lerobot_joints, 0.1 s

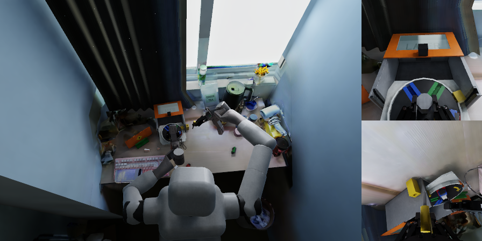R joints 94 29 -118 -58 -95 -34 -44, 559 -76 131, 12 62 -77, -80 52 29, 17. L joints -27 17 58 -96 -54 18 70, 538 81 94, 90 12 -41, 12 -99 -1, 26. Camera -105 27 1335, 50 -1 -87, -5 -100 -2
{"right_j1.pos": 94.3, "right_j2.pos": 28.5, "right_j3.pos": -117.6, "right_j4.pos": -58.2, "right_j5.pos": -95.1, "right_j6.pos": -33.5, "right_j7.pos": -43.6, "right_grip.pos": 24, "left_j1.pos": -26.8, "left_j2.pos": 16.6, "left_j3.pos": 58.4, "left_j4.pos": -96.3, "left_j5.pos": -53.9, "left_j6.pos": 17.7, "left_j7.pos": 69.9, "left_grip.pos": 37}

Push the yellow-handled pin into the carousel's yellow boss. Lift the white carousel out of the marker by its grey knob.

{"right_j1.pos": 92.2, "right_j2.pos": 41.8, "right_j3.pos": -110.7, "right_j4.pos": -72.2, "right_j5.pos": -70.4, "right_j6.pos": -45.4, "right_j7.pos": -20.2, "right_grip.pos": 0, "left_j1.pos": -21.1, "left_j2.pos": 16.4, "left_j3.pos": 57.2, "left_j4.pos": -102.3, "left_j5.pos": -51.0, "left_j6.pos": 19.6, "left_j7.pos": 72.6, "left_grip.pos": 18}
